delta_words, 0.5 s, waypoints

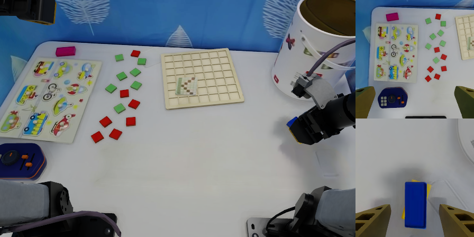R 281 495 308, -23 92 32, 83 1 57, 56. L -270 239 361, 2 89 45, 100 1 -5, 94. Camera 539, -2 83 55, 100 3 0

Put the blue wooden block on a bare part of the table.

R right 1 down 15 near 1 cw 1 open 1 L right 0
